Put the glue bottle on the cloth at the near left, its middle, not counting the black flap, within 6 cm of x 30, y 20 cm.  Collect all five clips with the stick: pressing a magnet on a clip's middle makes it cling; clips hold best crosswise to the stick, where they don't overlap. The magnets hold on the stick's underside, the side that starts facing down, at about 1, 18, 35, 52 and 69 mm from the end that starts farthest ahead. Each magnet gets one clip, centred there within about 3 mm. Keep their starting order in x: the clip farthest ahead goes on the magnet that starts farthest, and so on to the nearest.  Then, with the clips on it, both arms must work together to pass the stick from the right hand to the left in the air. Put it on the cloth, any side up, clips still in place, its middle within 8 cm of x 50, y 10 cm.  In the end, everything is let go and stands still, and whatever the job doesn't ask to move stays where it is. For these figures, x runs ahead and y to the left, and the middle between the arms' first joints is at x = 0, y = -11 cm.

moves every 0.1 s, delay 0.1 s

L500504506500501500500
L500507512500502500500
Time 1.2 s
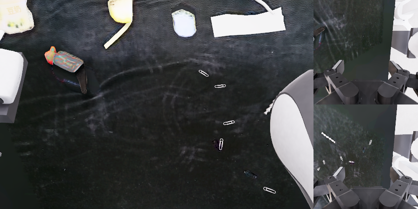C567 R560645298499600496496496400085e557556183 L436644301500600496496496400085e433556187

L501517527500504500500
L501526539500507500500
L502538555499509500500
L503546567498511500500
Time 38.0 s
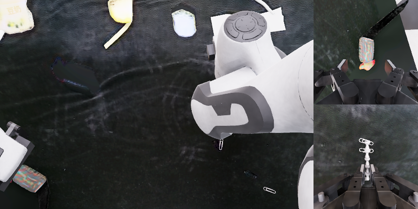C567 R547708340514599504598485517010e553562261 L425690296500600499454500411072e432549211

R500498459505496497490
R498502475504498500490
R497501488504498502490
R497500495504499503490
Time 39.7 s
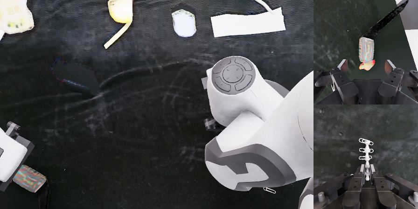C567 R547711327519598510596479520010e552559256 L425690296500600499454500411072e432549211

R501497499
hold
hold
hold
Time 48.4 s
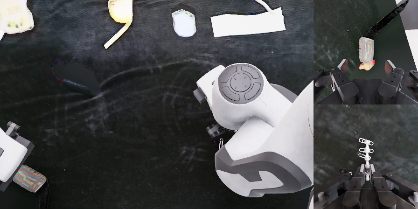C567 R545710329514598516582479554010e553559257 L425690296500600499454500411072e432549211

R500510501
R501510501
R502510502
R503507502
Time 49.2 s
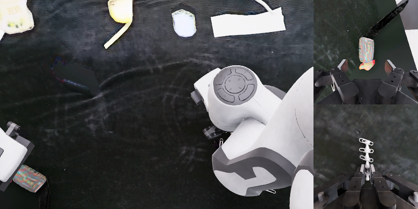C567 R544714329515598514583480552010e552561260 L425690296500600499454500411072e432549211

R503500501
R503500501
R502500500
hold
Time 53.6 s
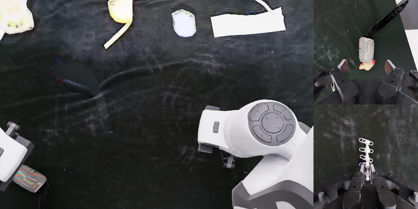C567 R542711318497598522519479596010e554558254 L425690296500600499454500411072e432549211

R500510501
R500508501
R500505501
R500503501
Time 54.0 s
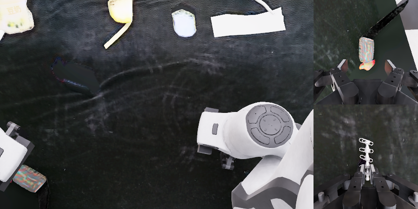C567 R542714318497598522519479596010e552559257 L425690296500600499454500411072e432549211

R499501502
hold
hold
hold
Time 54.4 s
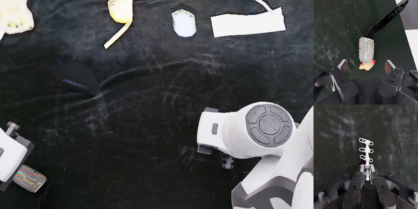C567 R542714318497598522519479596010e552560258 L425690296500600499454500411072e432549211

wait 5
R500496499
R500493499
R501484499
R502475499
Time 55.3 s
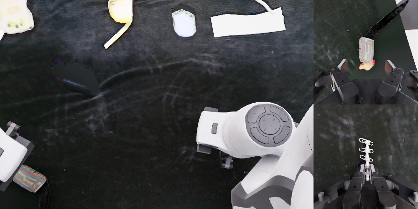C567 R541714318497598522519479596010e552560257 L425690296500600499454500411072e432549211

R508466496500506499490
R515459494501512498490
R524462486501523497490
R528468475500531497490
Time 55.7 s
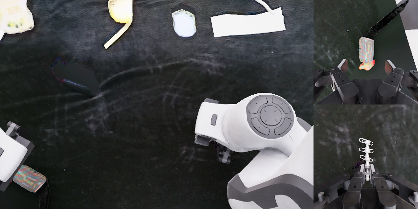C567 R540709320497597522527480594010e557557253 L425690296500600499454500411072e432549211

R531478466499541498490
R533484463499547498490
R535488462500551498490
R535490463500552498490
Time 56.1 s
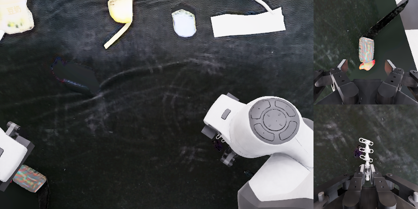C567 R548705314506598520563481575010e558553244 L425690296500600499454500411072e432549211

R535490463500553498490
R535490463500553497490
R536490463500553498490
R535490463500554498490
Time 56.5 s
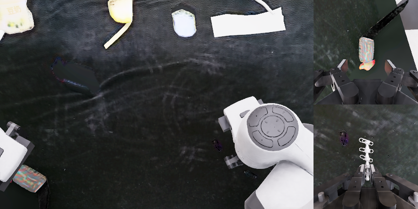C567 R556705307516598513593480531010e559552238 L425690296500600499454500411072e432549211

R533492464500550499490
R531495465500547500490
R525500468500537500490
R520504471499529500490
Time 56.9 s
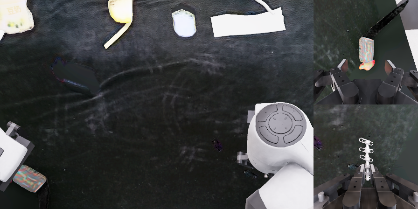C567 R564705300522598504596479483010e560551235 L425690296500600499454500411072e432549211

R514507476499519500490
R510510481498511500490
R507510484498506500490
R505511487498503500490
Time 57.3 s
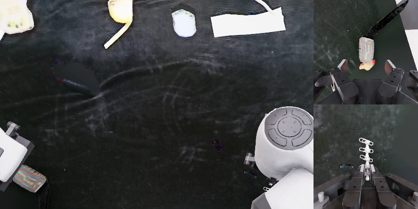C567 R567707296522598501591480464010e560551235 L425690296500600499454500411072e432549211

R504508490
R504505492
R504503494
R505501495
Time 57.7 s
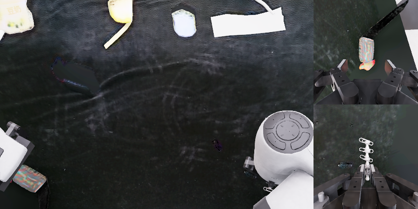C567 R567709295522598499590480463010e561551237 L425690296500600499454500411072e432549211

R505501495
R504501495
R502501495
R500500496
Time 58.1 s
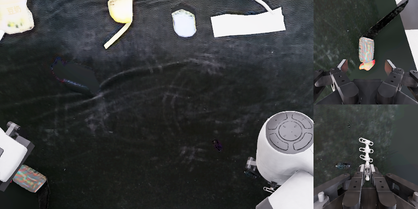C567 R568709294522598499590479462010e561551238 L425690296500600499454500411072e432549211

R499500496
R498500497
R498500497
R498499499
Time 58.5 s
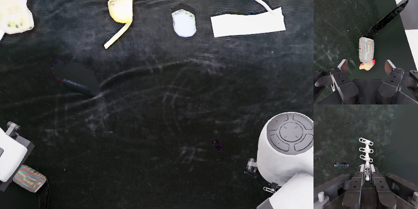C567 R568709294522598499590479462010e561551238 L425690296500600499454500411072e432549211

hold
hold
hold
hold
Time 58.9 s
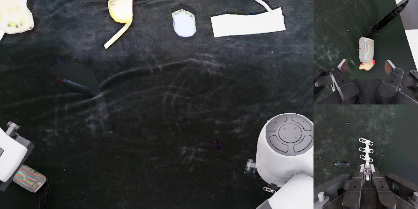C567 R568709293522598499590479463010e561551238 L425690296500600499454500411072e432549211

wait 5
R501501500
R501503500
R500505500
R500508500
R500510500
R500513500
R500515499
R500516500
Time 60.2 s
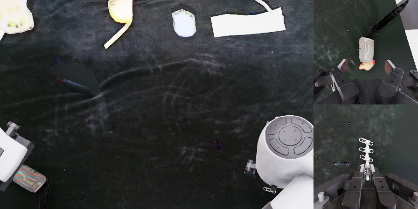C567 R568710293522598500591480463010e561552239 L425690296500600499454500411072e432549211

R501515501
R502512503
R503510505
R503508506
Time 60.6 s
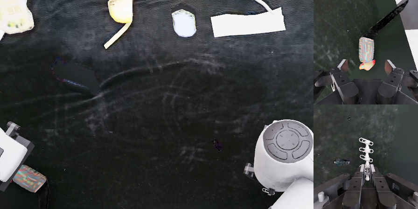C567 R567712292521598499591480463010e562552241 L425690296500600499454500411072e432549211

R503508505
R503508505
R502508504
R501506503
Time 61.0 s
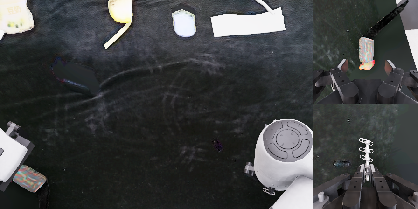C567 R568712293522598499591480463010e562553242 L425690296500600499454500411072e432549211

R500504502
hold
hold
R498499499
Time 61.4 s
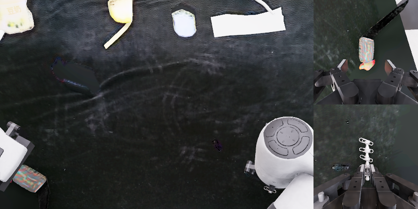C567 R568714294522598499590480462010e562554245 L425690296500600499454500411072e432549211

R498499499
R498499499
R499499499
R499499499
hold
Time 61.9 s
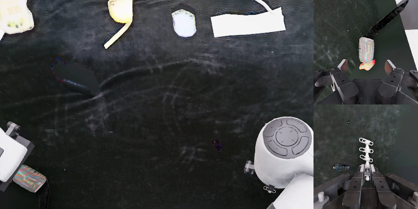C567 R568714294522598499590479463010e562554245 L425690296500600499454500411072e432549211

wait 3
R500495498
R500491498
R500481499
R500472499
R495461501500494499490
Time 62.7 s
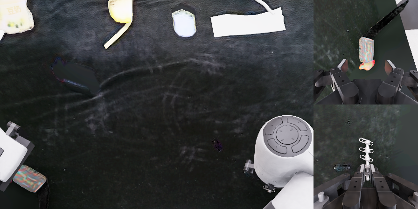C567 R568713294521598498590480461010e562553243 L425690296500600499454500411072e432549211

R490453502500490499490
R478454508500480499490 L506499505500499497500
R468458513500473499490 L511497510499498494500
R456467520499462499490 L524494523497494487500
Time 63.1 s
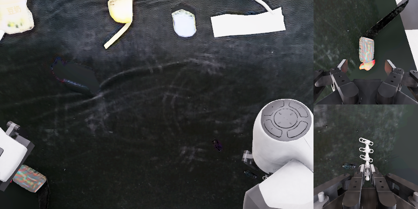C567 R564704299522597500594479472010e559550234 L425690297501600500455500411072e432549211

R448476527498455499490 L535492534495492481500
R443482535497450498490 L546490548493490474500
R441486541497448498490 L551491558491488470500
R439489545496447498490 L553492564490487468494
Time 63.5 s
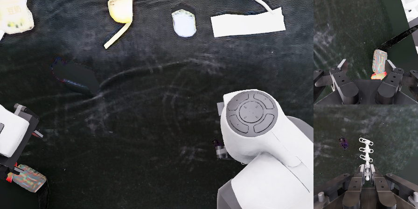C567 R549697307521597511596477515010e557550229 L436685305522598498463506407072e430549217

R438494547496447498490 L552494567490487468494
R437497548495447498490 L551495568490487468491
R436498549495447499490 L551495568490487468500
R436498549495447499490 L550497564491488469500
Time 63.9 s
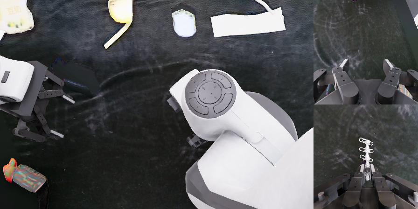C567 R531693320516597519573475564010e553551235 L455680322555583494480507402064e431550235

R435497550496446499490 L548498560492488471500
R441497546497451500490 L542503550494490477500
R446497543497456500490 L538507540495492482500
R460498534498466500490 L533511527497495489500
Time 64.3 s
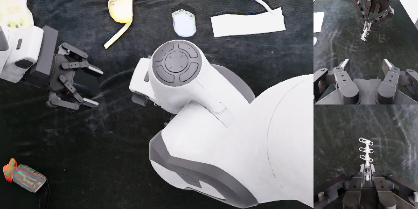C567 R510692335506597522525477594010e548555246 L472679338578562496494501400063e435556254

R471498528498474500490 L530513518498498493500
R486498519498484501490 L527514511500499496500
R495497512498491501490 L526515508
R501496508498496501490 L523515506
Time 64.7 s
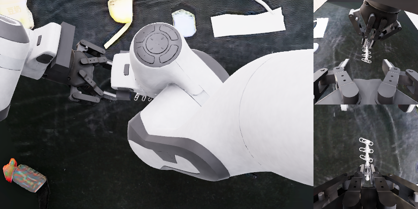C567 R503692340502598522506478597010e546557251 L480682341582558496496499400063e438559261

R503495506 L520516506
R502495505 L514515507
R502495504 L510513507
R502495504 L505509507
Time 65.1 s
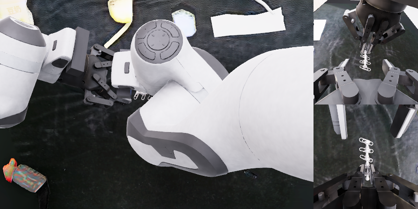C567 R503692341501598521506479598010e546557252 L486685341583556495495499400063e440561263

R502496503 L502507507
R502498501 L500505507
L500504507
L500504506
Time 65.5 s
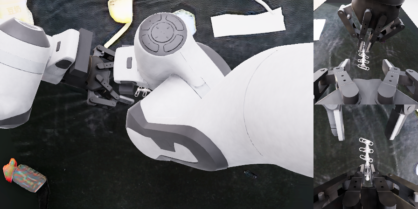C567 R504691342501598520504480598010e547557252 L487686341583556495495499400063e440561264

L500504506
L500504505
L500504503
L499503502
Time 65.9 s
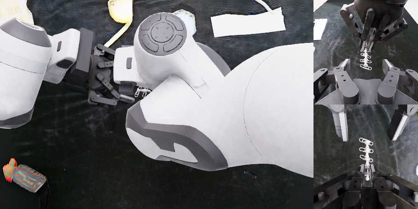C567 R503691342501598520504480598010e547557252 L487687342582557497496500400063e440562265

L499501501
hold
L498499500
hold
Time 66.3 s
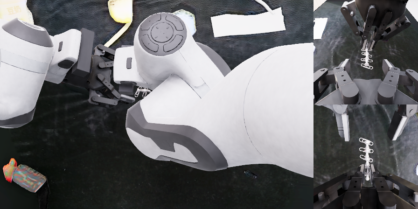C567 R503691342501598520504480598010e547557252 L487688343582557497497500400063e441562265

hold
L501498499
L501498499
L501498499
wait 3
L501499499499500500493
L502500499499500500493
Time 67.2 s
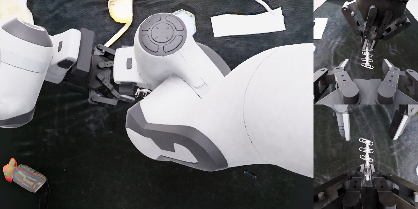C567 R504691342501598520504480598010e547557252 L487688343582557497497500400063e441562265

L504502498499500500485
L506503498499500500492
L507505498499500500485
L508507498499500500492
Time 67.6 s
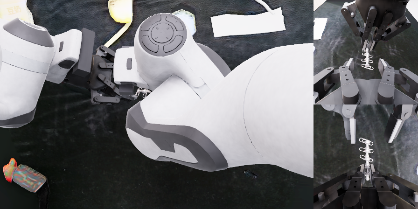C567 R504692342501598520504480598010e547557252 L488687343582557497496500400048e441562265

L507508498499500500488
L506509499499500500495
L504508499
L503507500
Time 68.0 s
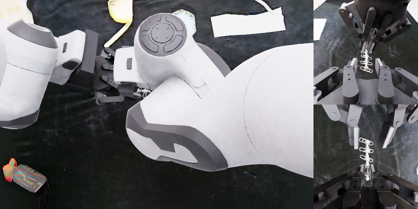C567 R504691342501598520504480598010e547557252 L490688342582557497496500400036e442562265

L502506500
L502505501
L502505501
L502504501
L501504501
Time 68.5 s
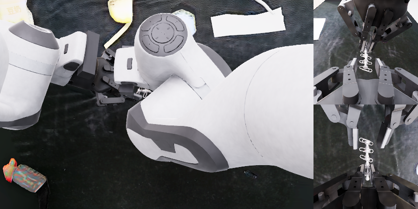C567 R504691342501598520504480598010e547557252 L490689342582557496496499400036e442563266

L500502502
L499501502
L498500502
L498499501
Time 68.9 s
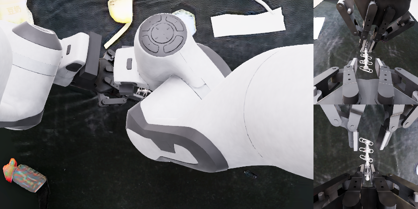C567 R504691342501598520504480598010e547557252 L491690342582557496496499400036e442563267

hold
hold
hold
hold
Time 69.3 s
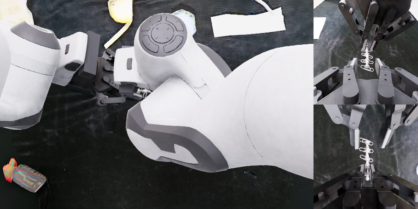C567 R504691342501598520504480598010e547557252 L490690342582557497496499400036e442563267

hold
hold
hold
L500499499
L501499498
L501499498
L501499498
L501499498
L501499498
L501499498
L500499498
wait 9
L500498500501500501464
L500498500501500501464
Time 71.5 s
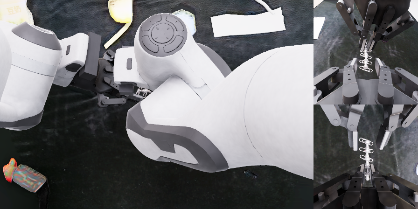C567 R504691342501598520504480598010e547557252 L490690342582557496496499400036e442563267

L500498499501500500464
L501498499500500500478
L500499499500500500491
L501499499500500500490
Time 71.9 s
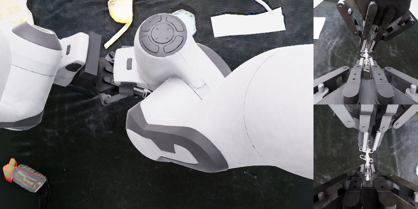C567 R504691342501598520504480598010e547557252 L490690342582558497496500400010e442563266

L501499499500500500490
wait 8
R500500500500500500534
R500500500500500500534
R500500500500500500534
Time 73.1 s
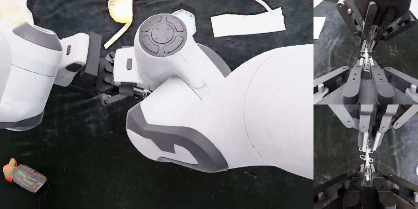C567 R504691342501598520504480598016e547557252 L491690342582558497496500400010e442563266

R499500500500500500523
R499500500500500500511 L498501503
L497502503
L497502503
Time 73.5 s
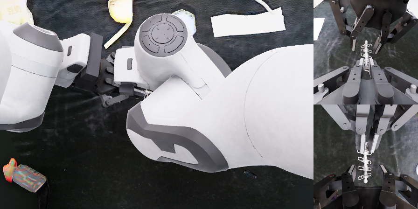C567 R504691342501598520504480598044e547557252 L491689341582558497496500400010e442562265

L497503503
L498502503
L499502503
L500502502
L500502502
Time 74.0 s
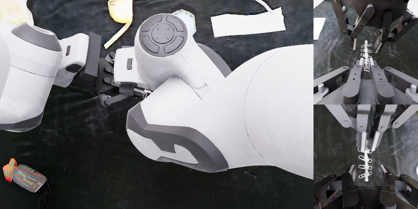C567 R504691342501598520504480598044e547557252 L490689341582558497496500400010e442562265

R500495500 L500502502
R501491500 L501502502
R506481500 L501502502
R511471500 L501503502
R524460499 L501503502
R535454497 L501503501
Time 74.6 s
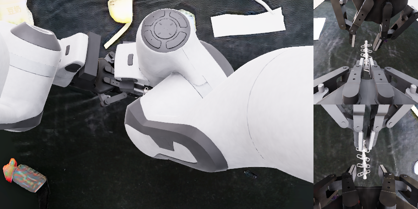C567 R504688343499598521506479598044e547556249 L490689341582557497496500400010e442562265

R544455495500498498500 L495504501
R548459492500498498500 L489504501
R541470490500498498500 L475505501
R533479490499498498500 L463507501
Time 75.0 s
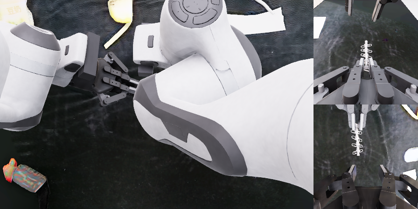C567 R514675344500598522506479597044e550552240 L489690342582557497497499400010e442563266

R521489490499498498500 L448510500
R513495492499497499500 L438513499
R509499493499498499500 L433514499500503501490
R508499494 L432515499500504501490
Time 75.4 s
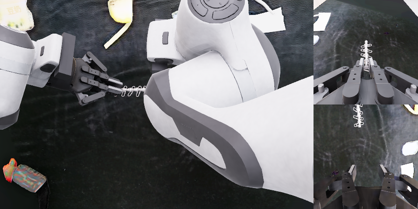C567 R519671343500598522506478597044e552551234 L475692344583556499499499400010e437565269

R507499495 L434515499500504501490
R507498496 L437516499500504502490
R507498496 L444518498500504502490
R506498497 L450520498500504502490
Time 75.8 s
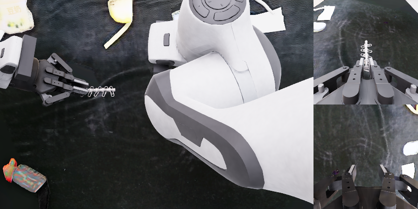C567 R520672342500598521505479598044e552551234 L455696345583556500500499400010e431568274

R503498497 L463524497500505502490
R501499498 L472527497500505502490
L484527496500505502490
L491527496500505502490
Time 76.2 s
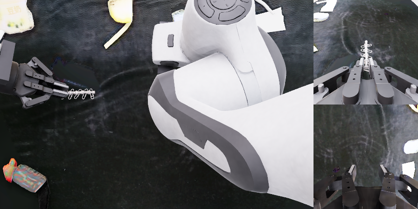C567 R521671341501598521504479598044e552550233 L444703346583556500500500400010e427573279

R498501500 L495522496500505501490
R498501501 L497517497500504501490
R498501501 L498512498501503501490
R498501501 L499508499
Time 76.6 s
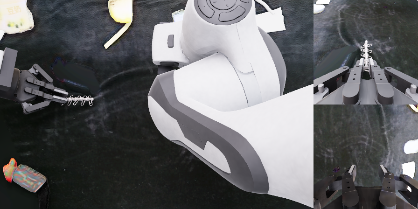C567 R521671341501598521504479598044e552550233 L442710345582557498498499400010e426578283

L499505499
L499503500
hold
hold
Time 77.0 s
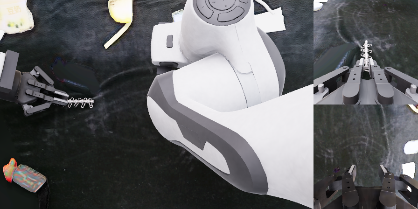C567 R521671341501598521504479598044e552550233 L442712345582557497497498400010e426579285

hold
hold
hold
hold
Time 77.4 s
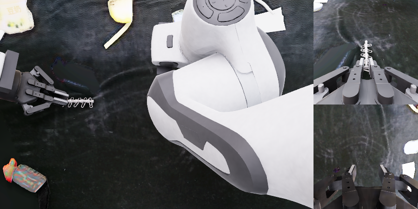C567 R521671341501598521504479598044e552550233 L442712345582557497497500400010e426580285

L499500499500501501534
L499500499500501501534
L499500499500501501534
L499500499500501501525
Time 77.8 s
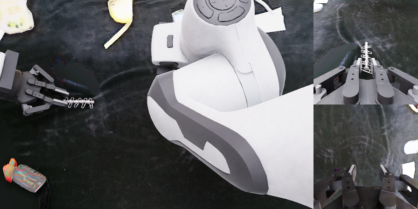C567 R521671341501598521504479598044e552550233 L442712345582557497497500400025e426580285

L499500498499501501514
L500500498
hold
hold
